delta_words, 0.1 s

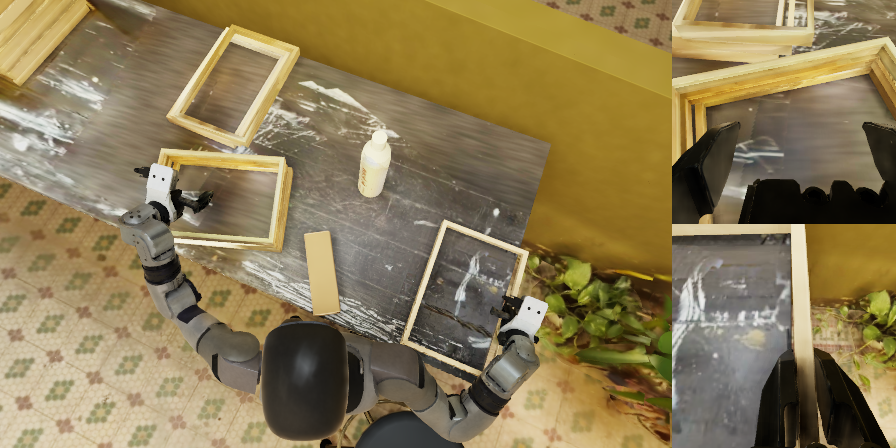R 388 890 94, 28 68 68, 92 1 -38, 10. L -320 771 333, 31 62 72, 93 -3 -36, 81. Camera 917, -1 95 31, 100 1 0

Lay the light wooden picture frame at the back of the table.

R left 1 up 20 away 1 ccw 1 close 10
